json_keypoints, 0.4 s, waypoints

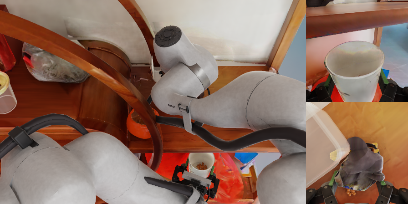R 657 -111 19, 21 -21 -95, -58 -81 5, 71. L 463 -160 -104, 92 -34 -18, -35 -94 0, 75. Camera 8 -1 857, 60 0 -80, 0 -100 0
{"right": {"points": [631.6, -85.9, 133.3, 683.4, -74.6, 16.5, 630.9, -148.2, 21.2]}, "left": {"points": [351.7, -118.9, -82.9, 446.1, -204.3, -104.2, 479.0, -115.2, -103.9]}}

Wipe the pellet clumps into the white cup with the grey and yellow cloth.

{"right": {"points": [615.3, -75.3, 131.3, 656.0, -57.6, 15.1, 640.0, -121.2, 18.3]}, "left": {"points": [352.3, -118.5, -83.3, 450.8, -192.6, -104.5, 475.3, -126.7, -104.4]}}
